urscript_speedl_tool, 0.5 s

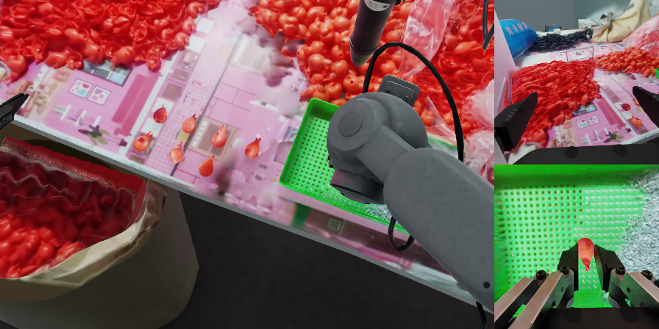R 161 931 343, 12 97 20, 93 -4 -38, 20. L -308 780 426, 62 26 74, 77 -3 -64, 100. Camera 959, 0 93 36, 100 0 0

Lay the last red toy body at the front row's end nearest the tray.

speedl(in_tool([0.001, 0.003, -0.072, 0.00, 0.00, 0.00]), a=5) # right
rq_move(226) # right
speedl(in_tool([0.000, 0.000, 0.000, 0.00, 0.00, 0.00]), a=5) # left
rq_move(0) # left
